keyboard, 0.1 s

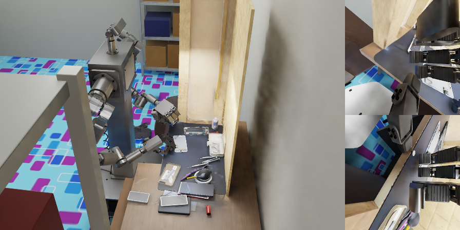R -35 1290 1503, 55 83 11, -84 53 12, 28, tips -62 -71 134, -64 -105 129, -40 -122 128, -6 -90 64. L -5 1245 1709, 22 98 4, 87 -18 -46, 0, tips -58 100 108, -54 105 105, -24 109 102, -11 105 32. Camera 1291, 0 56 83, 100 0 0

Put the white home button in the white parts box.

R> r1 s1 x1
